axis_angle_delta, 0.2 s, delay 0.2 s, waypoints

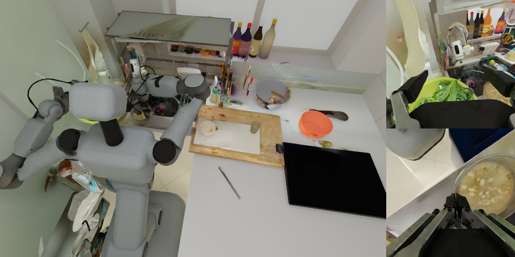R 389 43 284, 4 6 -100, 55 83 8, 5. L 417 324 523, 93 -26 -26, -27 -96 -1, 100. Camera -383 -387 1336, 57 8 -82, 15 -99 0

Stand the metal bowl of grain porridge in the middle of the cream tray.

right position: -1.5 -10.3 4.0; rotation: 0.02 -0.04 -1.00 12.4; gripper: 0.0
